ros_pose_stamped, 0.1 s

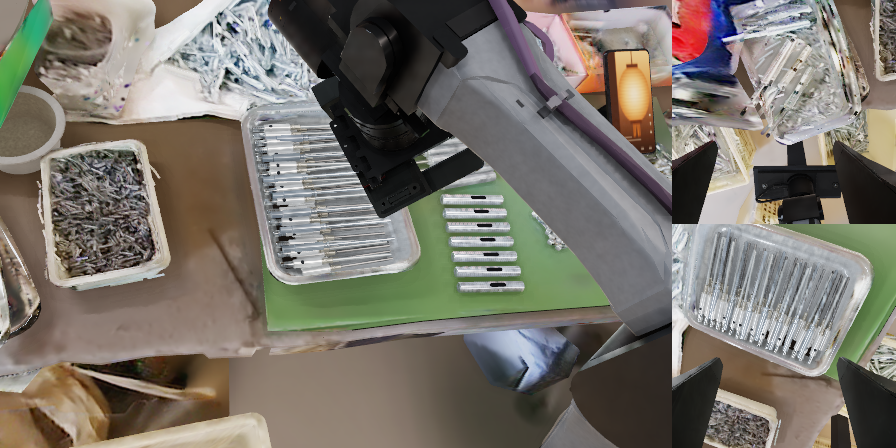R 332 -146 202, 38 -37 -85, -88 -42 -21, 86. L 278 354 296, 46 -1 -89, -1 -100 0, 87. Camera -3 10 703, 45 -20 -87, -9 -98 18
right_pose: {position: {x: 0.3318, y: -0.1457, z: 0.2020}, orientation: {x: 0.797, y: -0.538, z: 0.270, w: 0.049}}
right_gripper: {position: 0.0858}
left_pose: {position: {x: 0.2778, y: 0.3541, z: 0.2956}, orientation: {x: 0.972, y: -0.007, z: 0.234, w: 0.002}}
left_gripper: {position: 0.0869}

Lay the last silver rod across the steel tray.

finished: true
